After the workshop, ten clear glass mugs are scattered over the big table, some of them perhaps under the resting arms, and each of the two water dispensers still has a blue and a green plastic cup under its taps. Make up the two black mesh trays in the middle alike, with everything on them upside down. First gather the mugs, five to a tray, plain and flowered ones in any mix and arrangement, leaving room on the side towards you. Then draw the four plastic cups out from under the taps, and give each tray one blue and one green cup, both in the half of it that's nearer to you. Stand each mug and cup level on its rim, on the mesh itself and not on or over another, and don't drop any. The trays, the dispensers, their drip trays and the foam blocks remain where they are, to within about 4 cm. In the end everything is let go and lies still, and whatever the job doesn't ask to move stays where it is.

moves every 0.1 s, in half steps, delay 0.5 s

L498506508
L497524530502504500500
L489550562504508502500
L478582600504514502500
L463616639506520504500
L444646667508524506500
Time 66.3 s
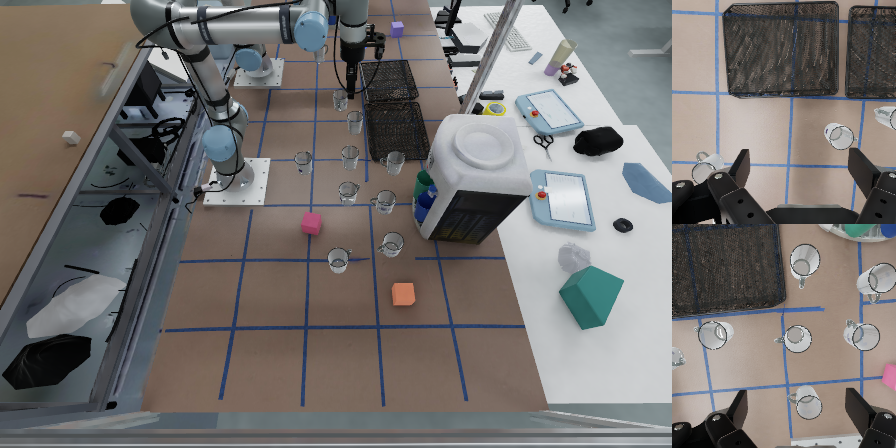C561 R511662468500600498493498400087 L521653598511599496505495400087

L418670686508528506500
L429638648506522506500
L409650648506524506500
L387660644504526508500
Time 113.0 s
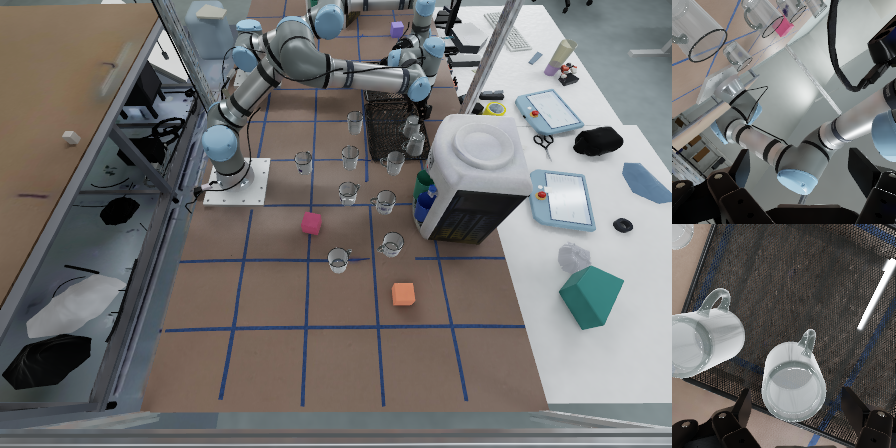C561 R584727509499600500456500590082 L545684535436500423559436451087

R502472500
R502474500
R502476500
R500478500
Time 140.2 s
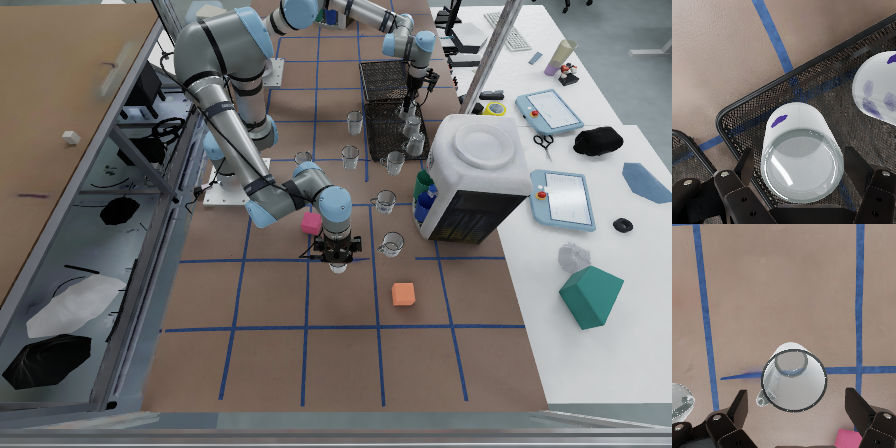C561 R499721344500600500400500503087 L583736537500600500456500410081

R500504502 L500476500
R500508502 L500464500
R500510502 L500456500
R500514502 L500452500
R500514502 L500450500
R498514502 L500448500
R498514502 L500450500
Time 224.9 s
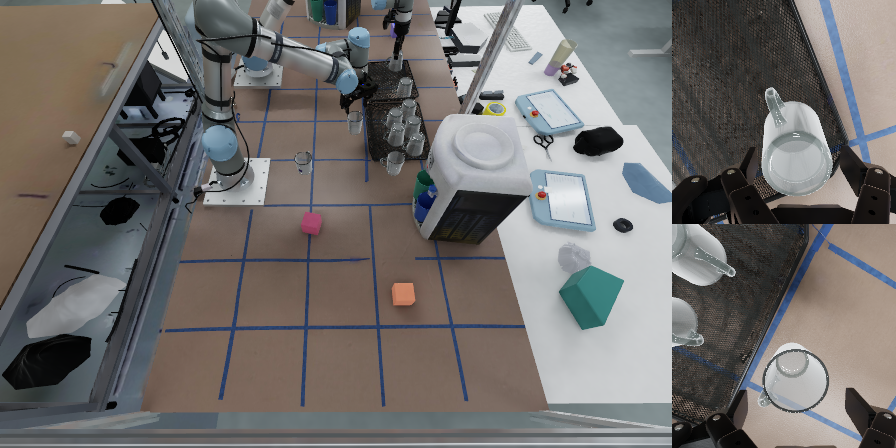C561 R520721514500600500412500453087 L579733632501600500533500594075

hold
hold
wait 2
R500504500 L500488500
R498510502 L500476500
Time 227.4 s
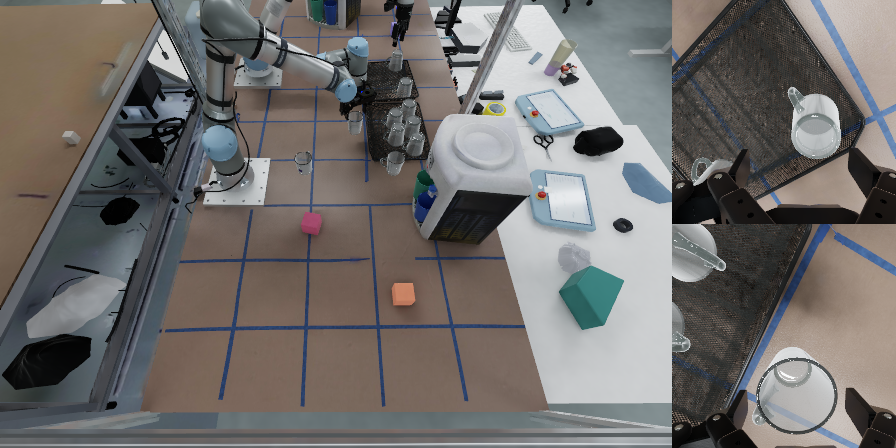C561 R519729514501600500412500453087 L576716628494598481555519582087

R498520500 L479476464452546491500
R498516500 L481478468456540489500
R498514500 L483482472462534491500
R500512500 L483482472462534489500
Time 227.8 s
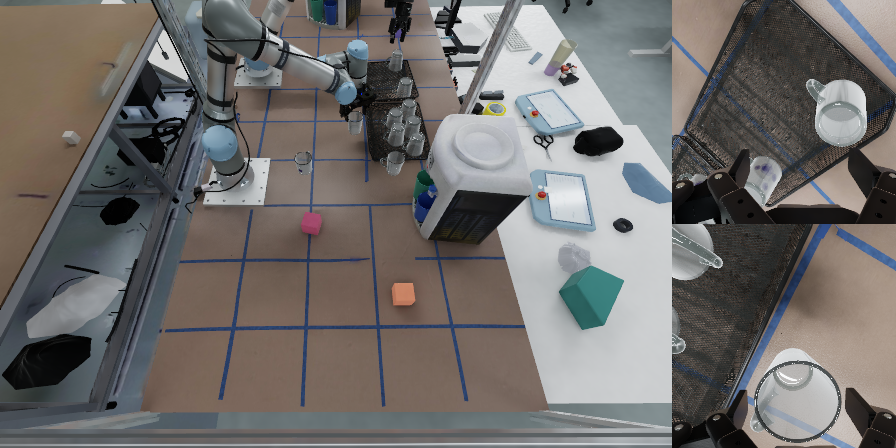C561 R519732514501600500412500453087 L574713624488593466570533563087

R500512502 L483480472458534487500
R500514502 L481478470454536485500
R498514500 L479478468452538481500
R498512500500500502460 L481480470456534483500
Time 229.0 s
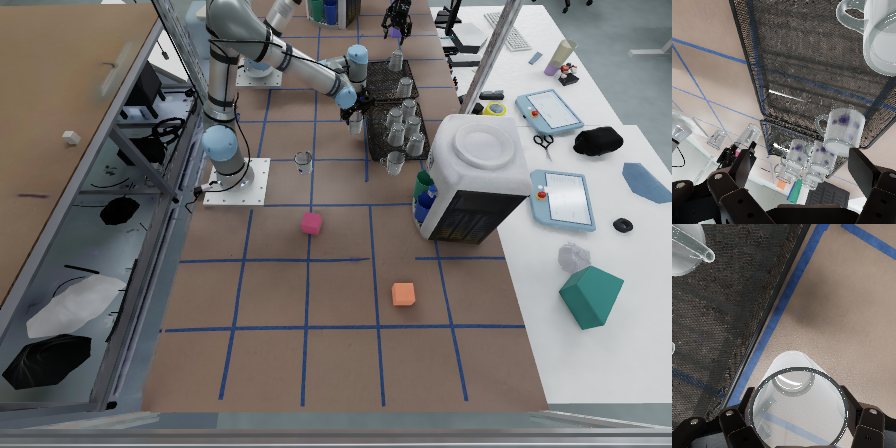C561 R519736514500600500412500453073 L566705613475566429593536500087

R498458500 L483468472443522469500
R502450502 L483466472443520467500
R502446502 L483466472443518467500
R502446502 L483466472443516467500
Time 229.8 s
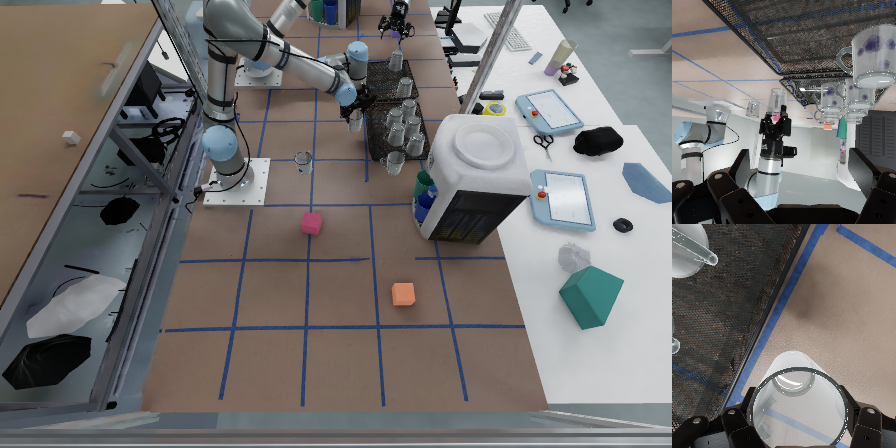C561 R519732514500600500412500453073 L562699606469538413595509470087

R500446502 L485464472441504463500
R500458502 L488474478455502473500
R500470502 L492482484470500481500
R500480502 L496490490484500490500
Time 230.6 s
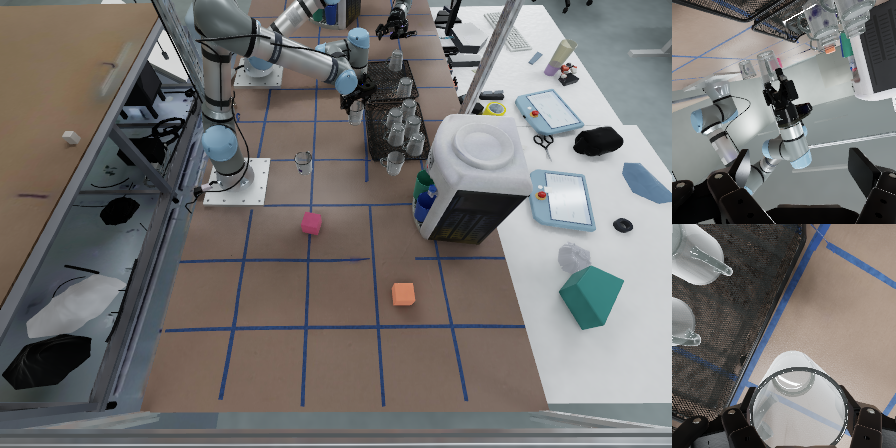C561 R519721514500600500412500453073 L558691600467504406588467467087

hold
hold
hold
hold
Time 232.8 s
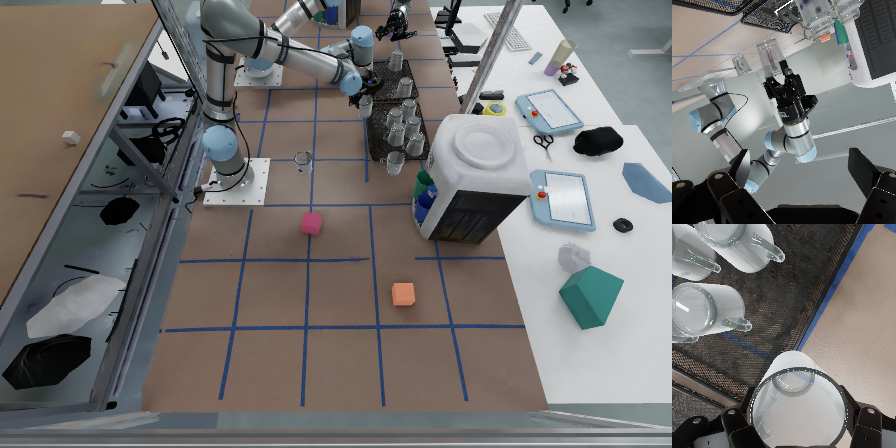C561 R532719525512598513413517454073 L558690599467500406587462469087

R613418650559476439490
R593412642559472437490
R569410635557468437490
R545410623555466435490
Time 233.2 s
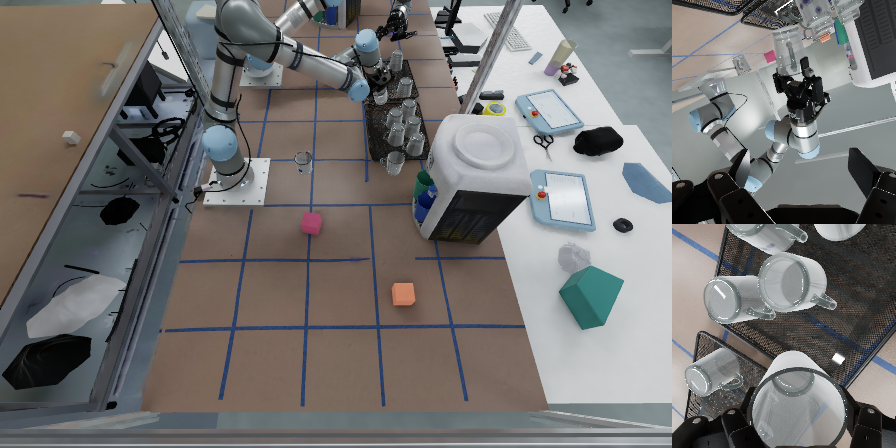C561 R552715544532587537422546458073 L558690599467500406587462469087

R518414612551464435490
R494420598547462435490
R474430585543462437490
R456442573539462439490
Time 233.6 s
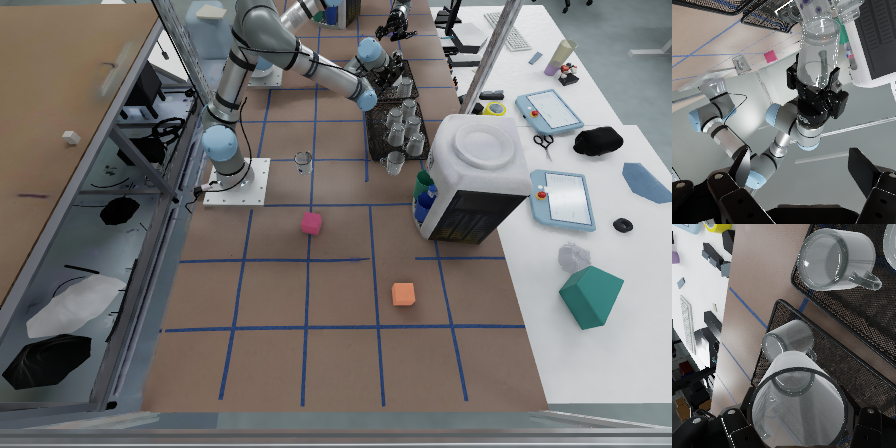C561 R564707559545568558439570465073 L558690599467500406587462469087

R443454561535464443490
R433466549529466447490
R429478540525468451490
R431486531519472456490
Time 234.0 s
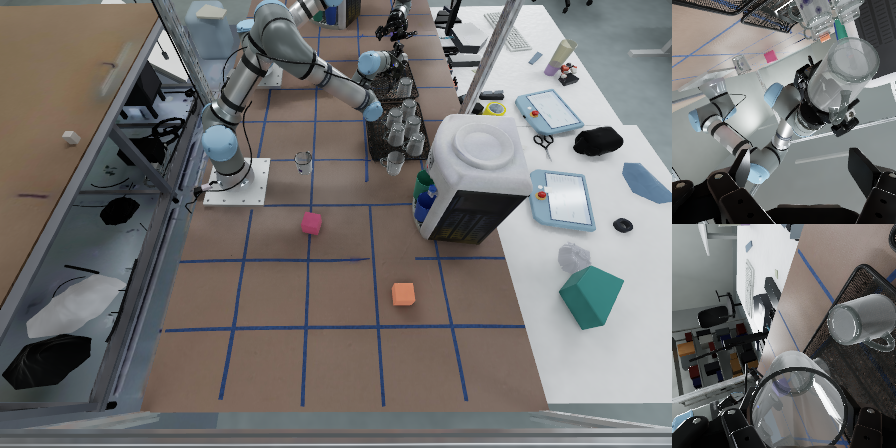C561 R569697573550541577465590475073 L558690599467500406587462469087

R436494523515476462490
R446498517511480470490
R460500513510486478490
R472498509506490486490
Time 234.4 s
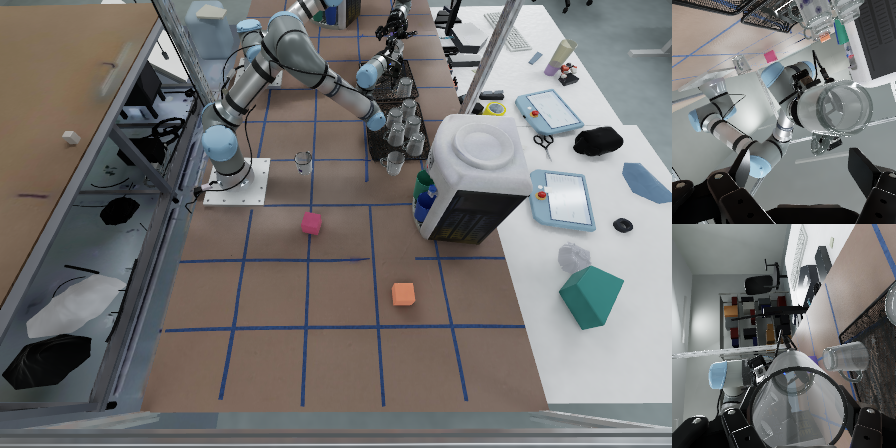C561 R563691581544517588491599486073 L558690599467500406587462469087

R484498504504494492490
R492498502
R496498502
hold
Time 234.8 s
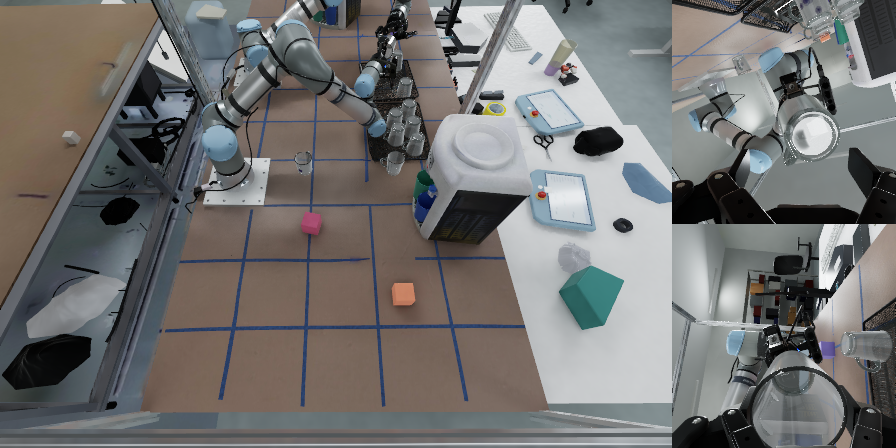C561 R555690584537504593508599493073 L558690599467500406587462469087

hold
hold
hold
hold
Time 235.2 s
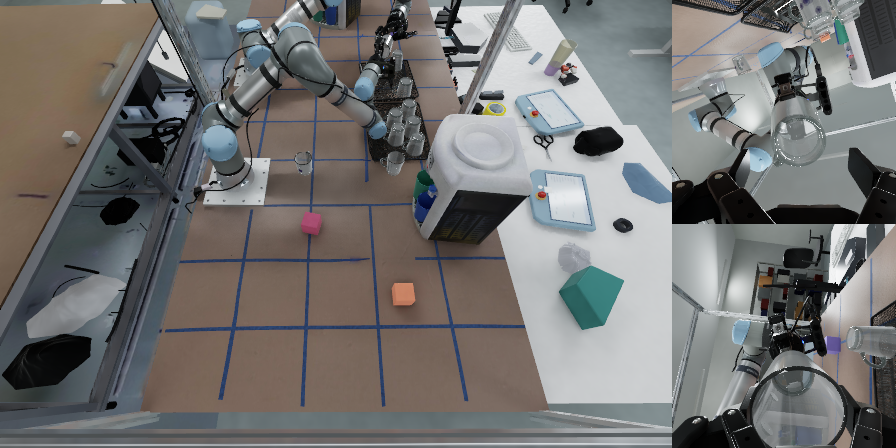C561 R553691585534500594512599495073 L558690599467500406587462469087

hold
R504500510 L498500490
R506500520 L496500482
R511500528 L493500474
R511500536 L491500466
R511500530 L491500468
R509500526 L491500472
R504502516 L494500482
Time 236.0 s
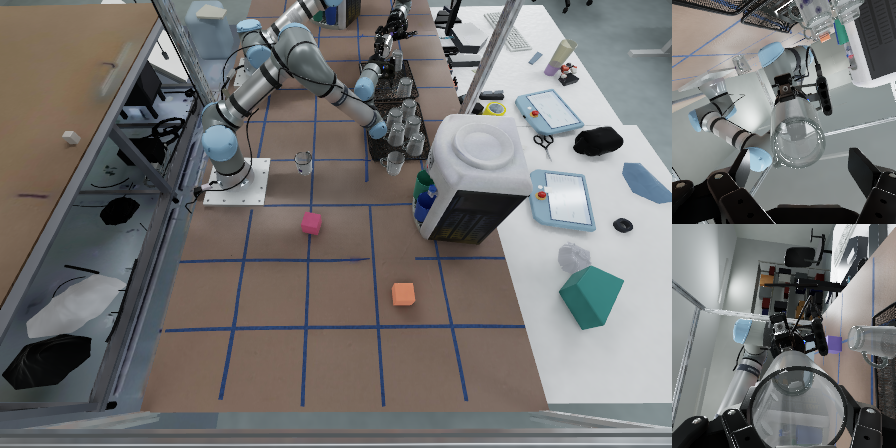C561 R553690585533500594513599496073 L558690599467500406587462469087

R502502510 L496500488
R502502506 L498500494500500500460
L500500496500500500460
L500500498500500500460
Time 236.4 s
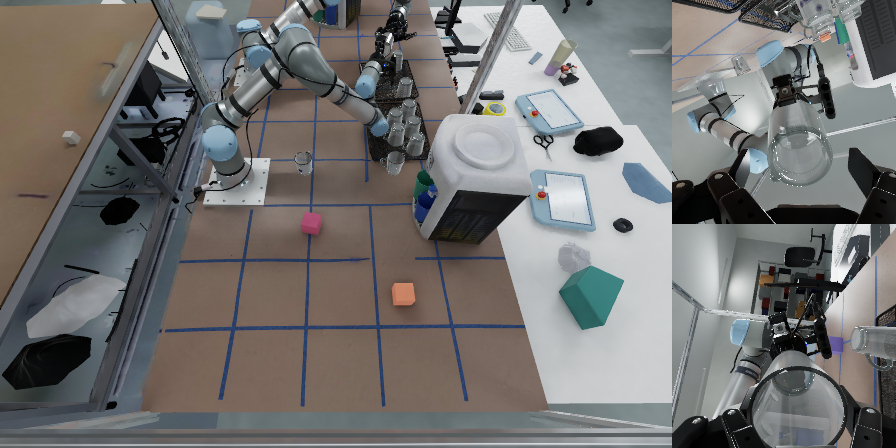C561 R554690589533500594513599496073 L557690596467500406587462469087

hold
L500500500500500502460
L500500500500500502460
R498500498500500500515 L500500500500500502460
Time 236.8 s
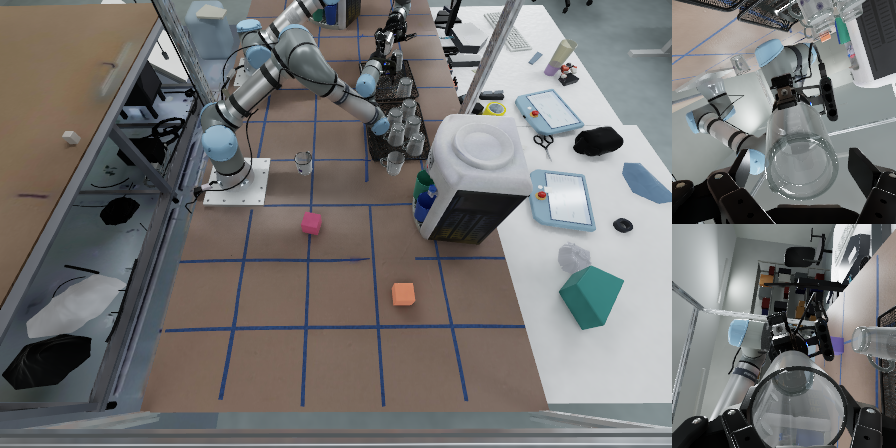C561 R555690590533500594513599496073 L556690594467500406587462469087

R498500498500500500515 L500500500500500502460
R494500486500500500515 L504500510
R489500476500500500515 L508500522
R487500466500500500514 L511500532
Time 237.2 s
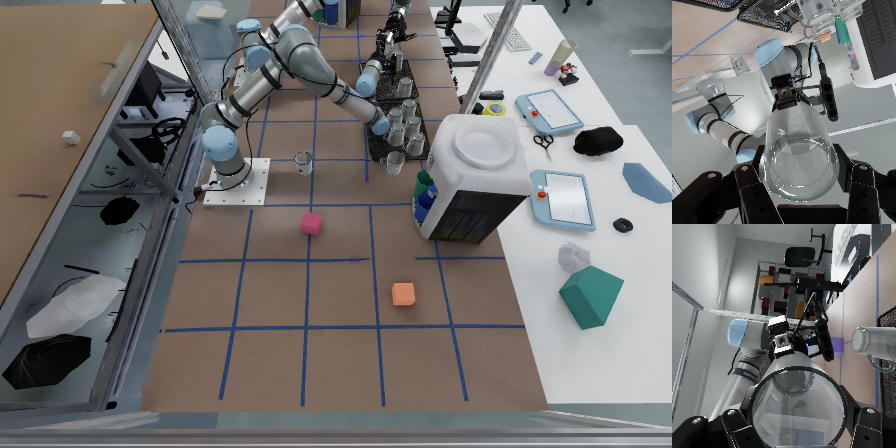C561 R555690590534500594513599495073 L556690594467500406587462469061

R487496458 L515504542
R485496454 L515508542506500496490
R485496452 L517514540512500492490
R481498452490500498500 L515524526526500483490
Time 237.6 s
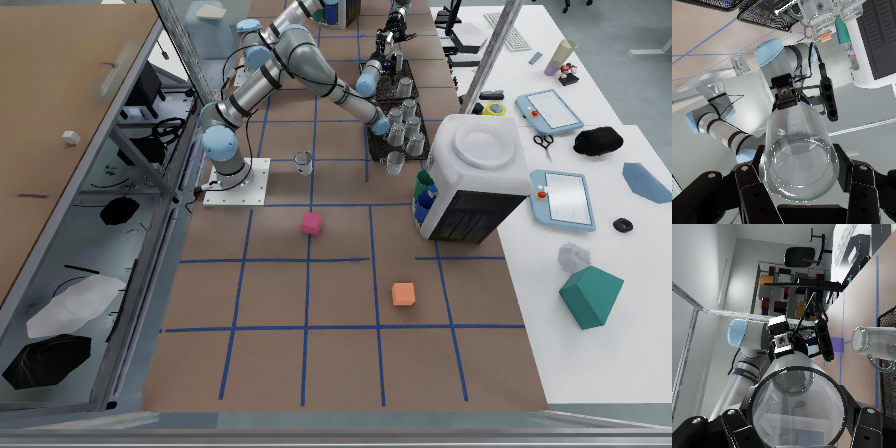C561 R554691590534500594513599495080 L556690594467500406587462469061

R481500454484500498500 L514534514540502477490
R477504454472500499500 L510538502549502473490
R475506457464500499500 L510540492555502469490
R473508457458498499500 L510542486557502469490
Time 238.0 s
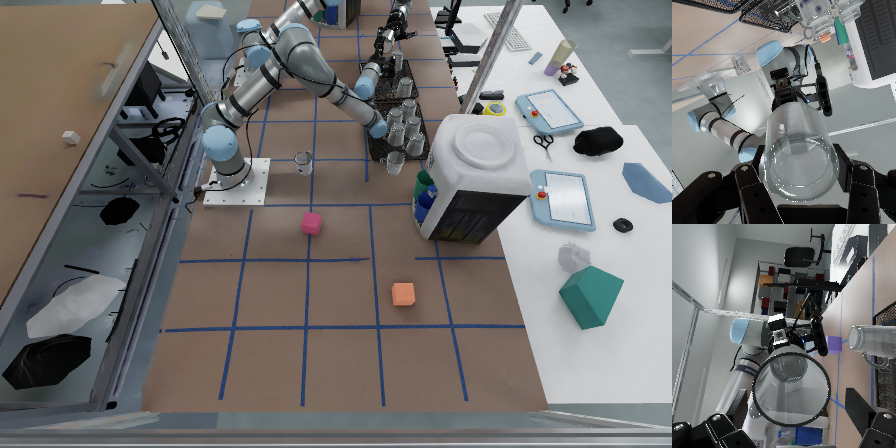C561 R553691586534500594513599495087 L558690598467501406587462469061

R473510457454498499500 L510542484559502467490
R471512457450496501500 L510542484559504467490
R471512457450496501500 L510542484559504467490
R469514457448494501500 L510544484559506467490
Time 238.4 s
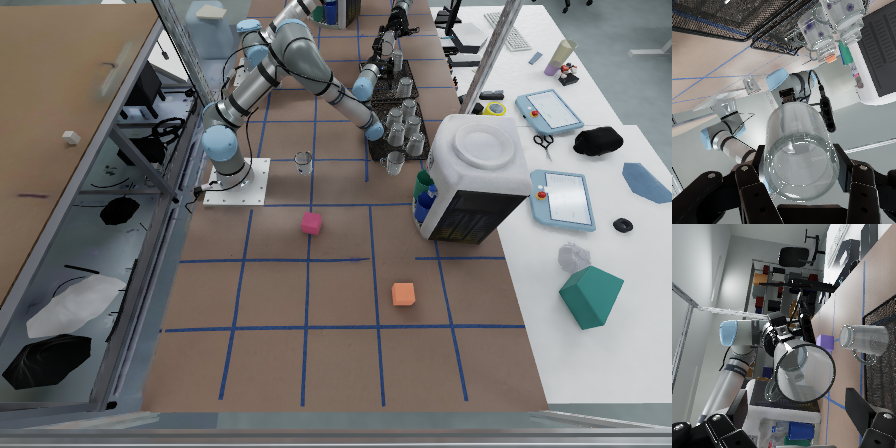C561 R551691581534506594513599489087 L559694600467517407584460463061

R469514457448494501500 L510544486559506467490
R469514457448492501500 L510544486561506469490
R469514457448490501500 L510542486561506469490
R467512457448490501500 L510542486561506469490
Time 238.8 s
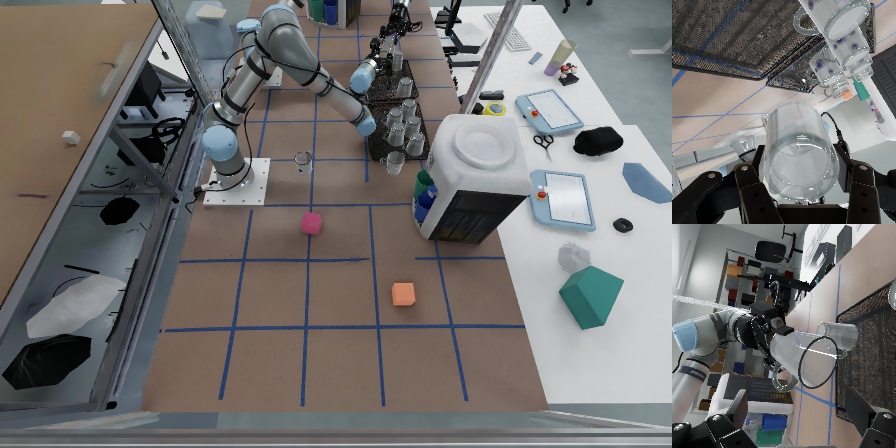C561 R548692576533523592514595471087 L560699598469543415578460452061

R467512457450488501500 L510542486561508469490
R467512457450488503500 L512542486559508471490
R467512457450488503500 L512542486559510471490
R467510457450488503500 L512542488557510473490
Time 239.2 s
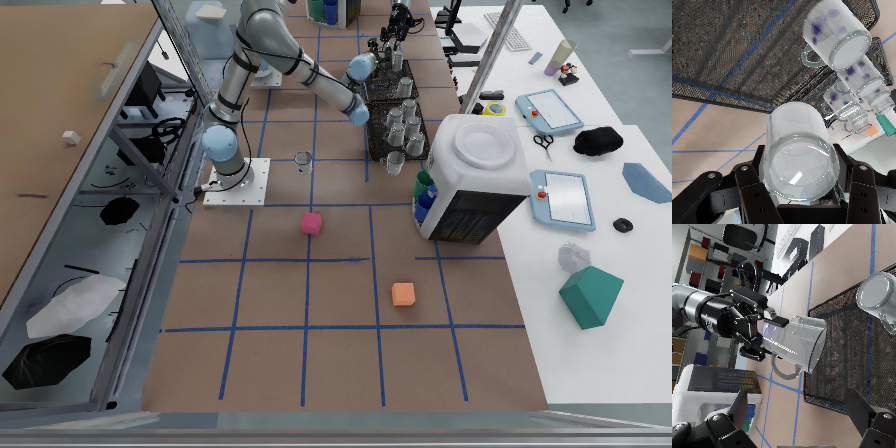C561 R545694571531542585514586452087 L561705596474566430571464440061

R469508457450486503500 L512544488557510475490
R469508457450486505500 L510544488555508475490
R469508457450486505500 L510544488554508477490
R469508457450486505500 L510544490548508479490
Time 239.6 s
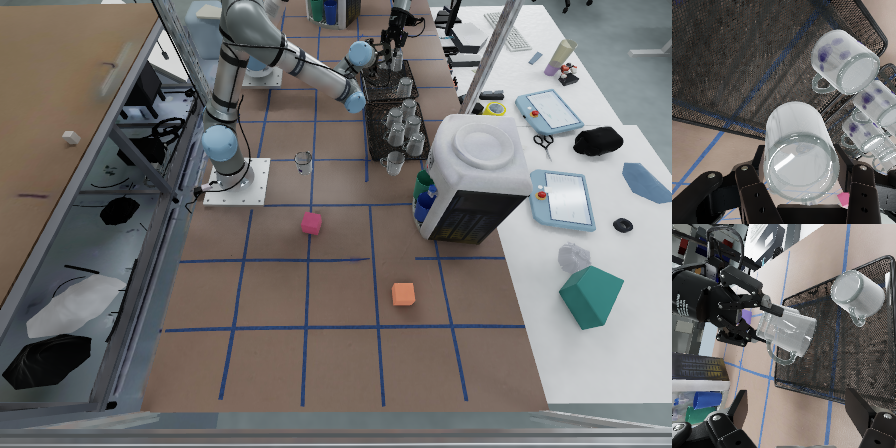C561 R541696566527560575516574435087 L562710594482584450565472429061

R469508457450484507500 L508542490546508481490
R471508459450484507500 L508542492538506483490
R471506459452484507500 L506542494532506487490
R477504466462486507500 L506534496524504489490
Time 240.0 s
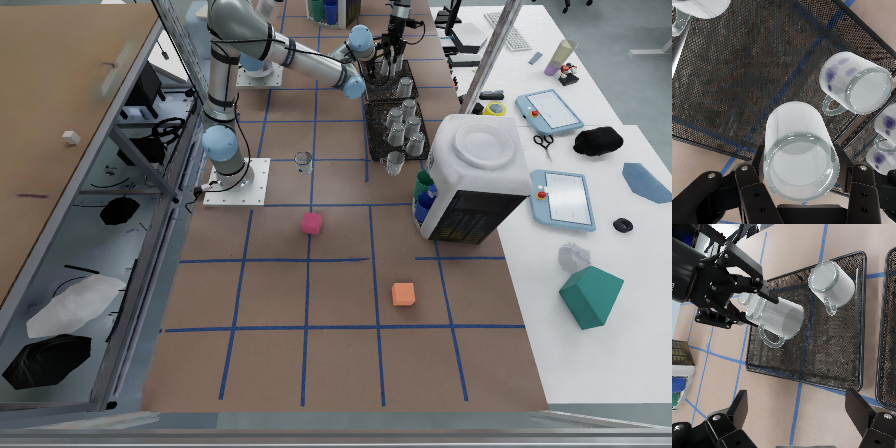C561 R537698561522575563519560422087 L563716592490595472559483421061

R479502468466488507500 L504534498516502494490
R481502470468488507500 L502536500510502496490
R481502472470490507500 L502534500506502498490
R481504474472490507500 L502534502
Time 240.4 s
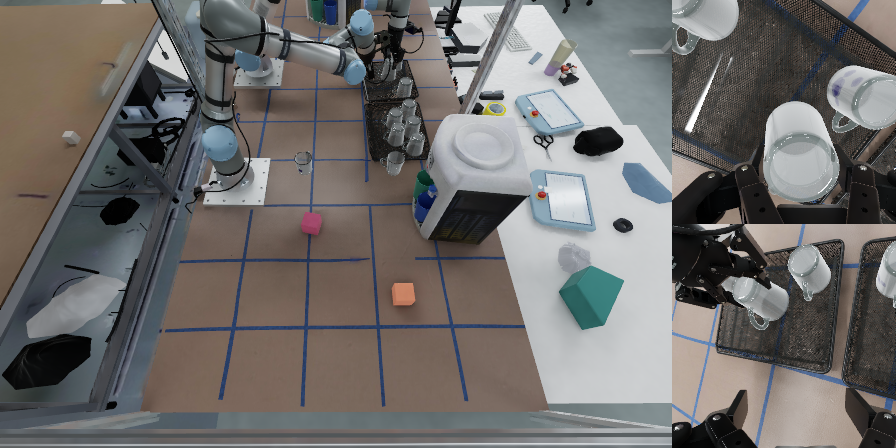C561 R534699556516587547523543412087 L564721591497600491556494417061

R483506476472490507500 L502532502
R486506478474490507500 L502528502
R486504478476492507500 L500526502
R490504482482492504500 L500522500
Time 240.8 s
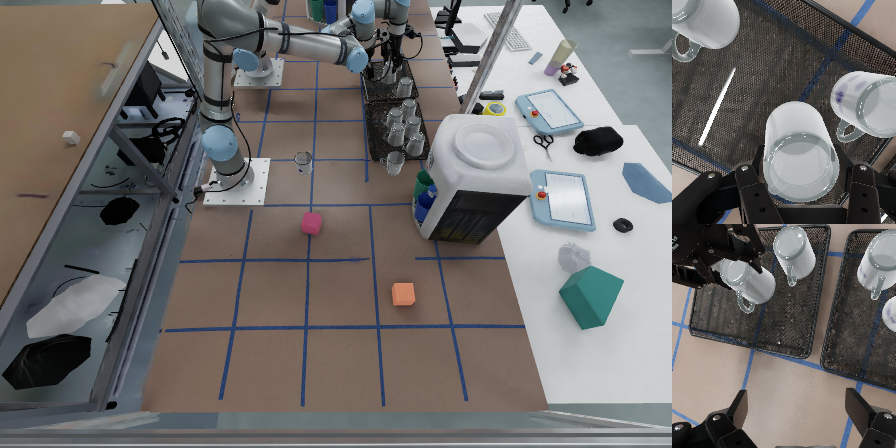C561 R531700552512594533527529408087 L564724591500600499555499416061

R490504484484494504500 L500518500
R490504486486494504500 L500516500
R492502486486494504500 L502514502
R492502488486494504500 L502514502
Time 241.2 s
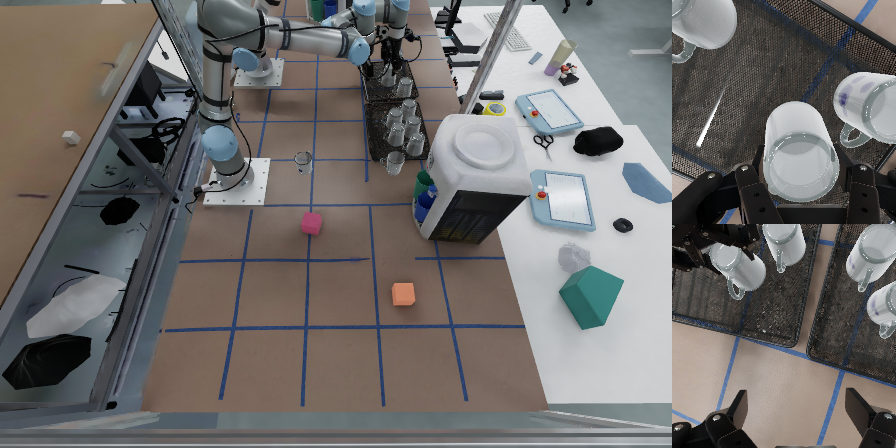C561 R529700549508597523530519407087 L564728591501600500554499416061

R492502488488496504500 L502512502
R494502490488496504500 L500512502
R494502490490496502500 L500512502
R496502492492498502500 L500510502
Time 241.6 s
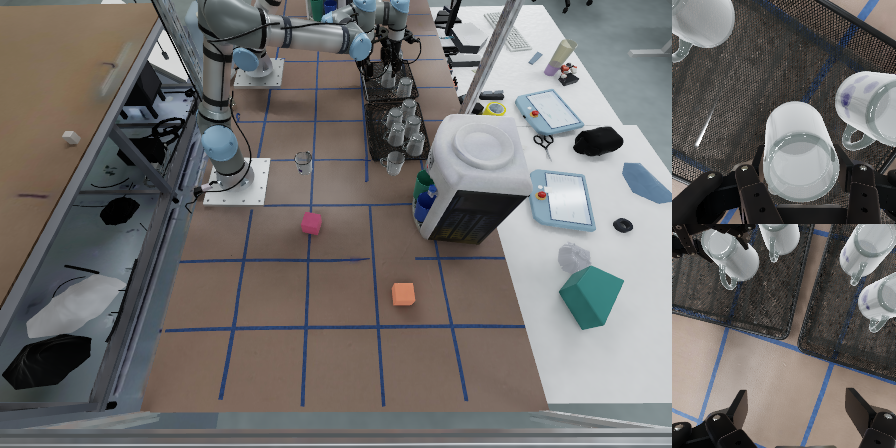C561 R528701547505599516532513406087 L564729590501600500554499416061

R496502492494498502500 L500510502
R496502494494498502500 L500510502
R496502494492498502500 L502510502
R496502494492496502500 L502510502
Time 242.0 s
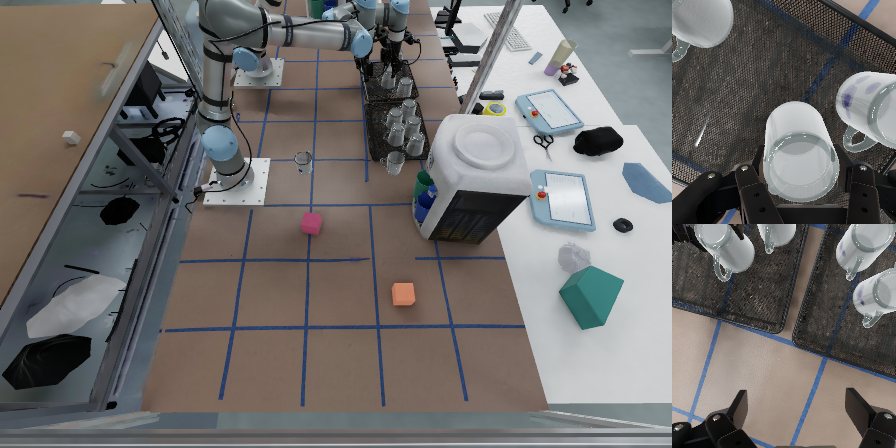C561 R527701546503599510534509406087 L564730590501600500554499416061

R494502492492496502500 L502510502
R494502492492496502500 L500508502
R496502492494498502500 L500508502
R496502492492498502500 L500508502500500500515
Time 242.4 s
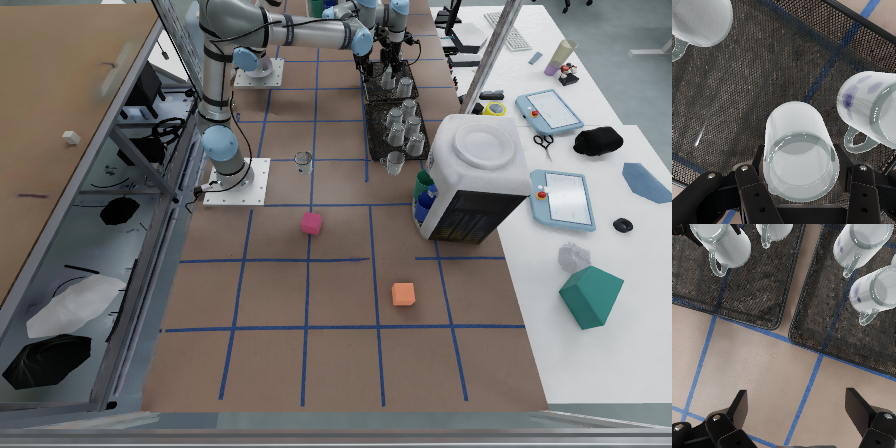C561 R527701545502600507535506407087 L564731590501600500554499416061

R496502492492498504500 L500508502500500500515
R496502492492498504500 L500508502500500500515
R496500494494498502500 L502506502500500500515
R498500496 L502506502500500500512
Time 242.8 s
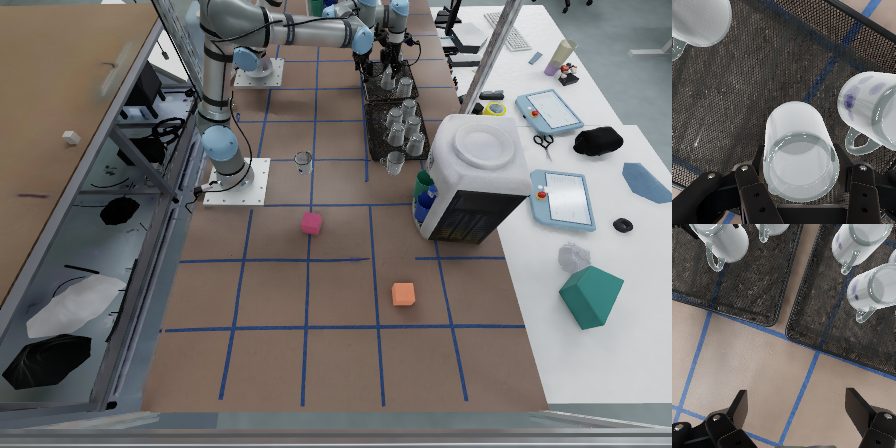C561 R526702544502600504536503407087 L564732591501600500554499416061

L500506502
L500504502
hold
hold
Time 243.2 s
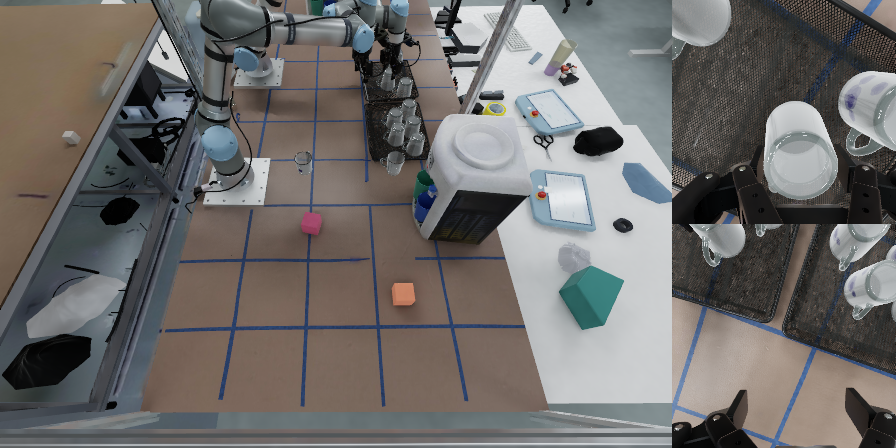C561 R525702543500600501537501407087 L564733591501600500554499416069

hold
hold
hold
hold
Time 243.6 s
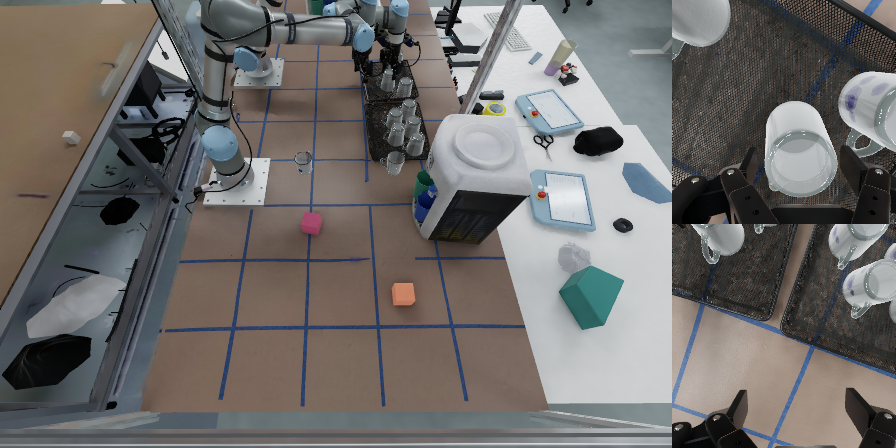C561 R525702543500600500538500407087 L564733591501600500554499416075

R500500490
R497496464
R492492420
R483486370
R466486321
R445488279
R421496250
R430500301
R408510294
R383524290
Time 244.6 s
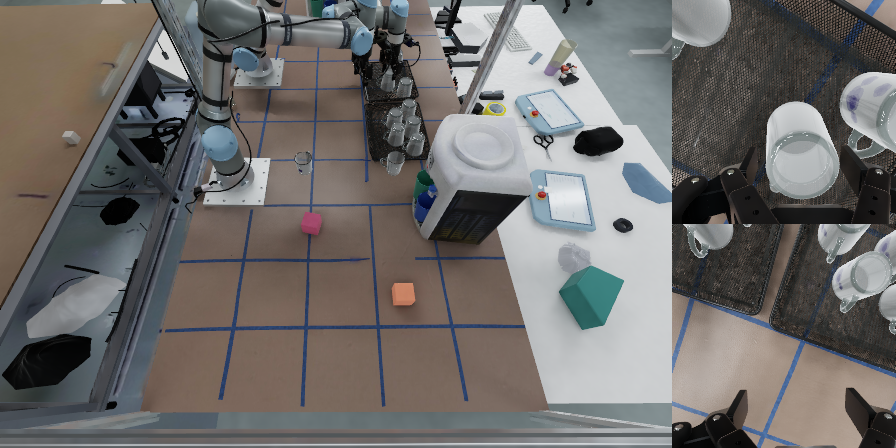C561 R524701535500600500538500407087 L564733591501600500554499416075

R351538279
R376534327
R356548333
R343562347
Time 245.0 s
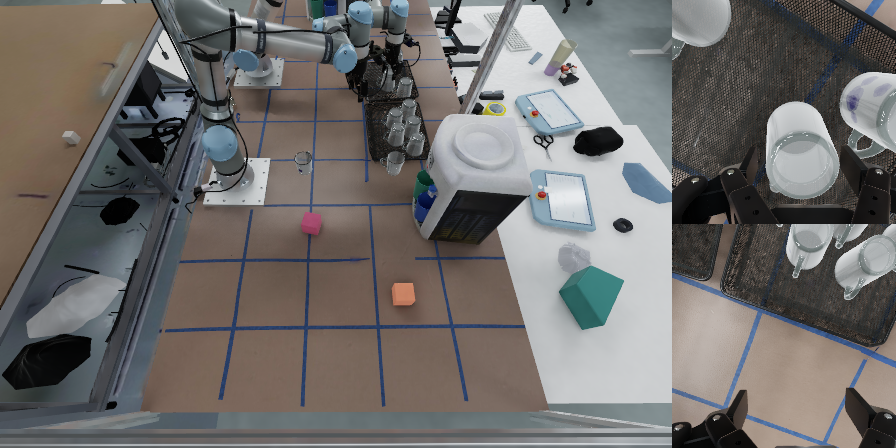C561 R516700505500600500538500407087 L564733591501600500554499416075

R327578354
R319590368
R324596392
R342594415
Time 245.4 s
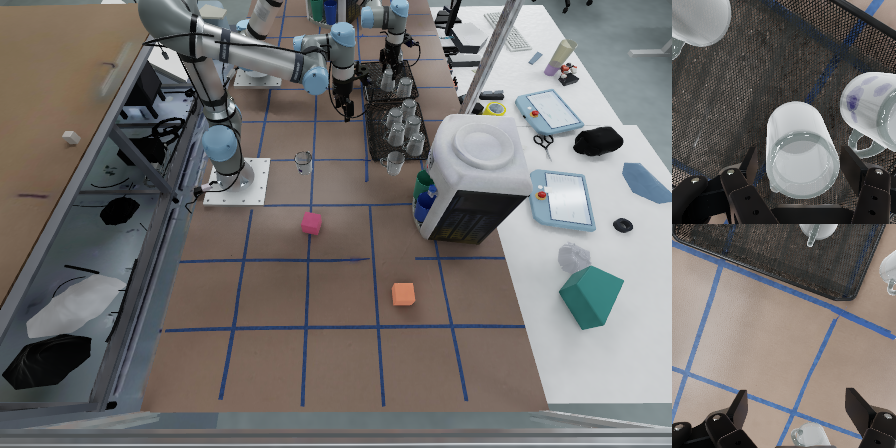C561 R503703483500600500538500407087 L564733591501600500554499416075

R369584441
R405566460
R439544477
R466526487
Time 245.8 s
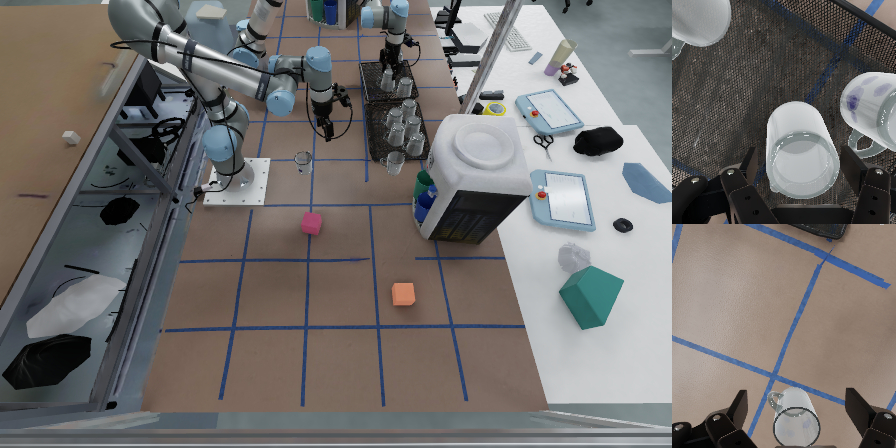C561 R483711466500600500538500407087 L564733591501600500554499416075

R482514494
R492506498
R496502498
R498502500
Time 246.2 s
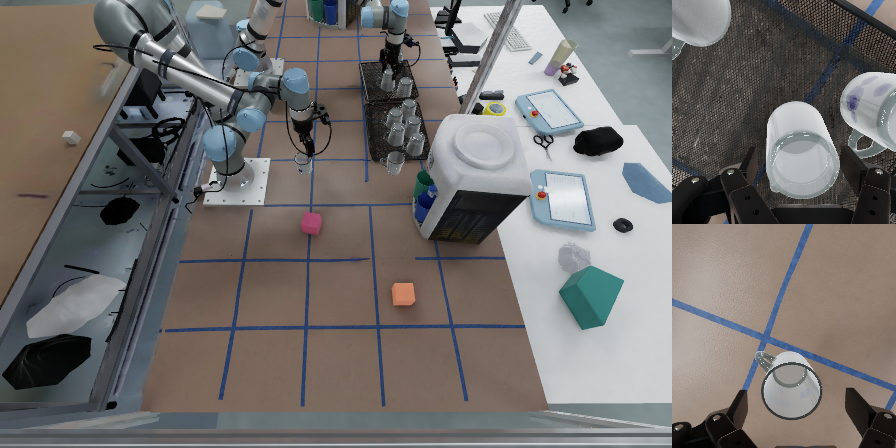C561 R467721457500600500538500407087 L564733591501600500554499416075

hold
hold
hold
hold
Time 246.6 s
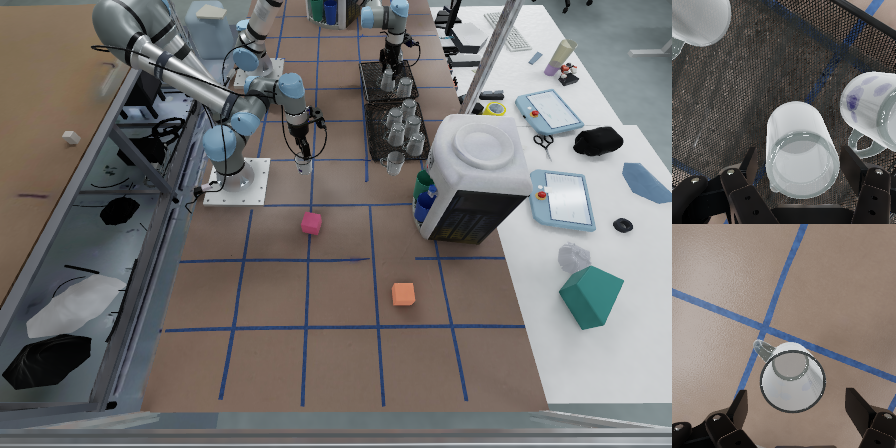C561 R464724456500600500538500407087 L564733591501600500554499416075

hold
R500508500 L500488500
R500516500 L500476500
R500526500 L500466500
R498530500 L502458500
R498534500 L502454500
R498536500 L502452500
R498536500 L500452500498500502500
R498536500 L500450500496502504500
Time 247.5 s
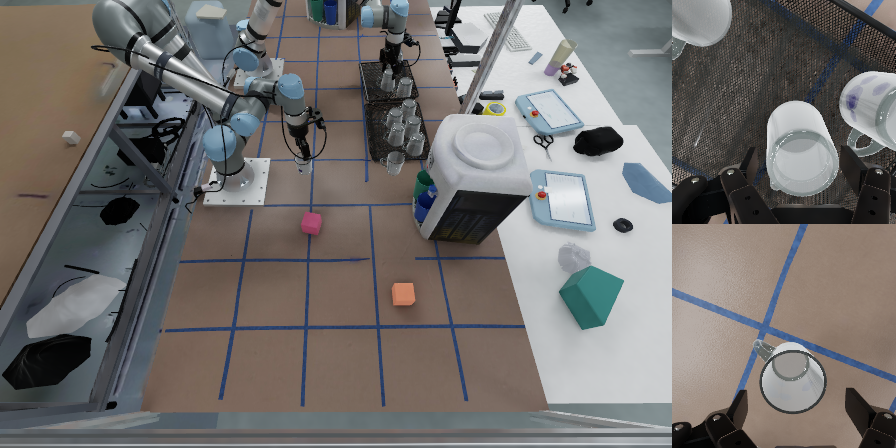C561 R463725456500600500538500407087 L564732591501600500554499416075

R498536500 L498450498488506506512
R498536500 L496450498482510510512
R498536500 L496450498476512513512
R500534500 L494450496466516517511
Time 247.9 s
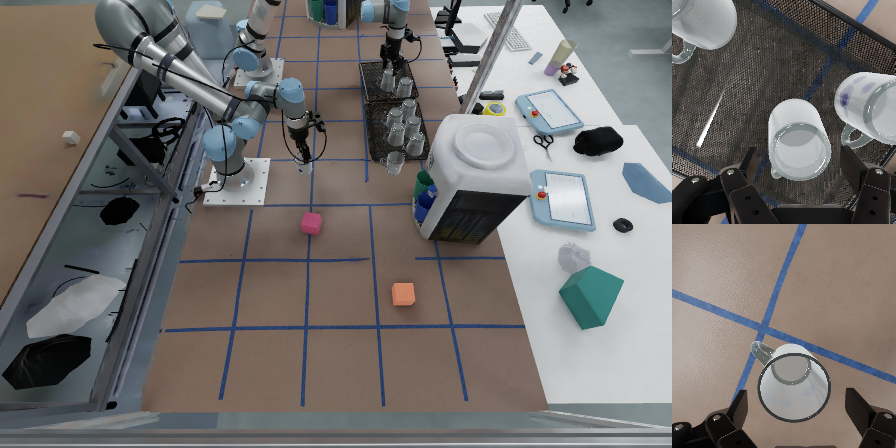C561 R463728456500600500538500407087 L564727591501600500554499416075

R500532500 L494450496460520519500
R500526500 L494456496460518519500
R500520500 L494464498462518517500
R498518500 L494468496458518517500
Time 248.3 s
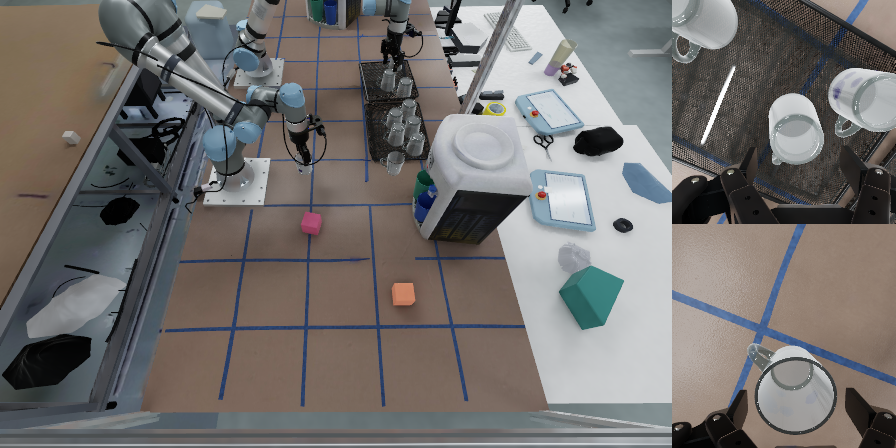C561 R463733456500600500538500407087 L564721590498600496552497415081

R498516500 L492468496452520519500
R498512500500500500460 L494472496454520517500
R500510500500500500460 L494474498458518515500
R500506500500500500460 L494474496454518515500
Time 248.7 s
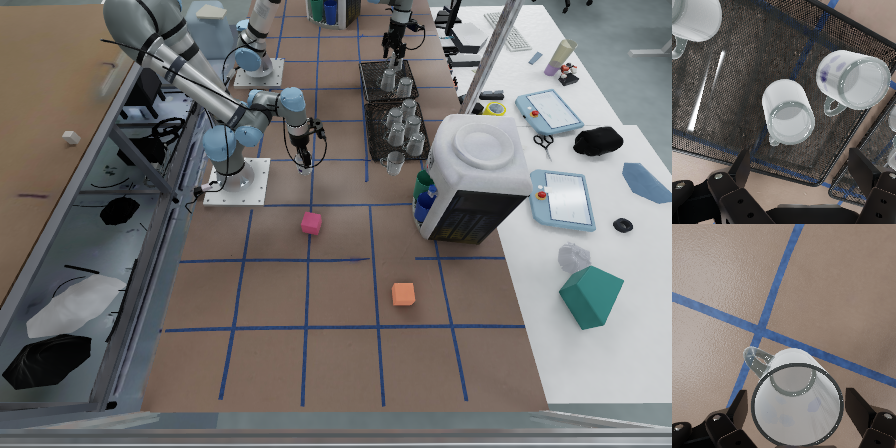C561 R463737456500600500538500407087 L563715590490598482546488412087

R500504500 L492472496450520515500
R500504500500500502460 L492470496444520515500
R498502500500500502460 L492466496440520515500
R498492500500500502460 L492466496438520515500
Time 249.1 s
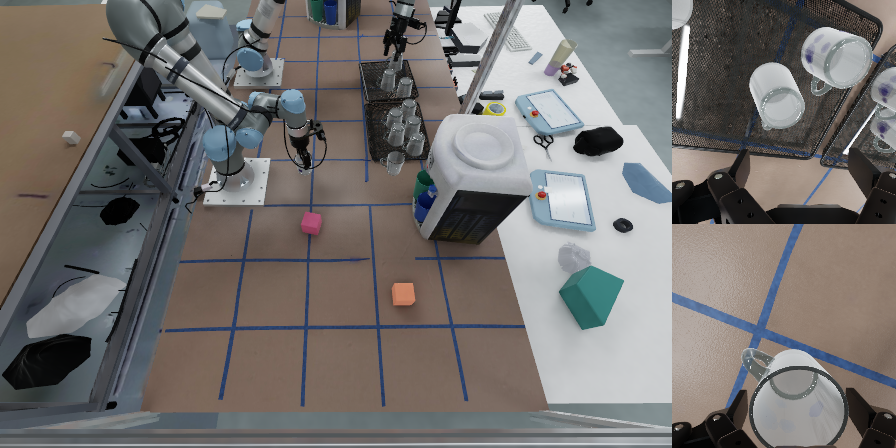C561 R463738456500600500538500407087 L562711589481592466541476412087

R498480500500500502460 L492464496436520513500
R498468500 L492464496434518513500
R502456500 L492464496434516511500
R502452500 L494464498434514511500
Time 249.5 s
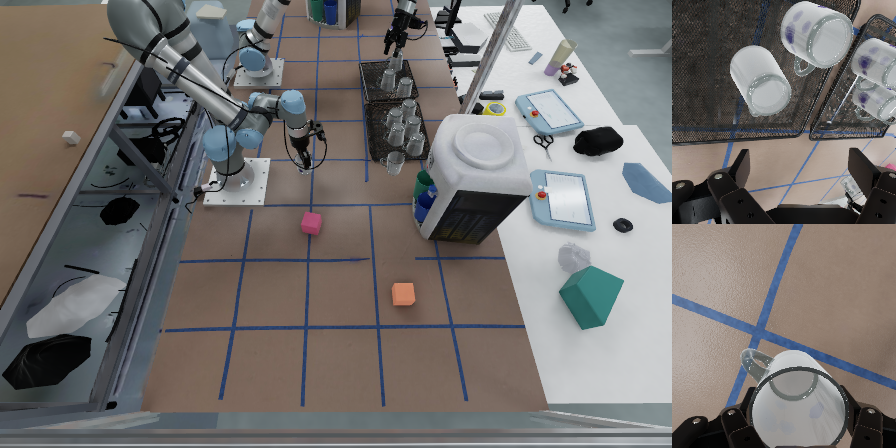C561 R463739456501600500538500407073 L561707588472582450535461415087

R502450500 L494464498434514509500
R502450500 L494464498432512509500
R500448500 L494464498432510509500
R500448500 L494464498432508507500
